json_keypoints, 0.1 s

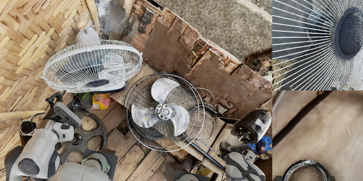R 291 -498 18, 35 17 -92, 34 -94 -5, 56. L 366 431 535, 71 5 -70, -48 -70 -54, 46. Camera 330 120 1469, 14 3 -99, 22 -98 0
{"right": {"points": [249.0, -519.1, 128.5, 278.6, -462.8, 19.9, 304.2, -534.0, 16.4]}, "left": {"points": [281.1, 424.7, 618.8, 350.6, 407.6, 516.9, 382.3, 453.9, 552.5]}}

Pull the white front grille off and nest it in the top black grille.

{"right": {"points": [252.6, -535.9, 129.6, 293.0, -503.1, 20.0, 305.0, -537.2, 20.2]}, "left": {"points": [277.8, 424.3, 619.1, 347.5, 407.0, 517.3, 379.6, 452.9, 553.3]}}
